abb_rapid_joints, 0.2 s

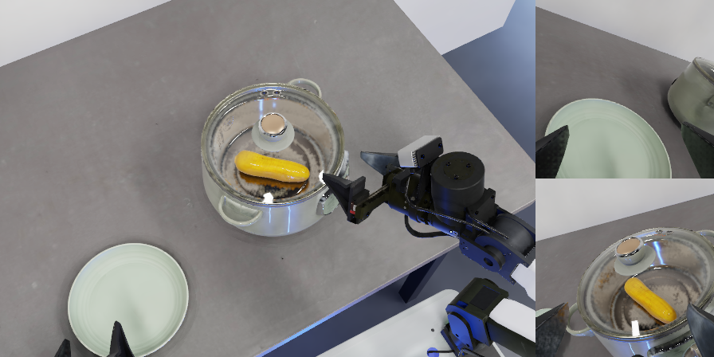R joints 17 32 29 -14 -7 22, 257 -202 227, 86 39 -34, 24 -88 -40, 88. L joints -10 0 1 -12 12 -24, 221 223 134, 90 -38 -23, -25 -86 45, 88. Camera -77 96 995, 42 -21 -88, -45 -89 0
T_ROB_R: MoveAbsJ [16.7,31.6,28.8,-14.5,-7.4,22.3], vmax, fine, tool0;
T_ROB_R: g_MoveTo 88.2;
T_ROB_L: MoveAbsJ [-10.2,0.0,0.6,-11.9,12.4,-23.9], vmax, fine, tool0;
T_ROB_L: g_MoveTo 88.2;

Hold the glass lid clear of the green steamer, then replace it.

T_ROB_R: MoveAbsJ [19.4,49.0,42.3,-19.0,-3.5,10.9], vmax, fine, tool0;
